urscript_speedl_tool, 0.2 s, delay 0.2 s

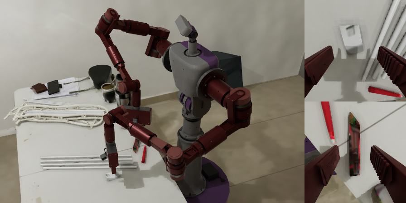R -89 1200 1440, -2 99 -14, -98 0 18, 44. L -197 1212 1200, 0 100 1, -24 -1 97, 66. Base. Head -20 54. Camera 1279, 0 56 83, 100 0 0

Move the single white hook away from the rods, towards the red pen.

speedl(in_tool([0.000, 0.000, 0.000, 0.00, 0.00, 0.00]), a=5) # right
rq_move(132) # right
speedl(in_tool([0.018, -0.013, 0.046, 0.00, 0.01, -0.40]), a=5) # left
rq_move(72) # left
set_base([0.000, 0.000, 0.00])
set_head([0.00, 0.00])
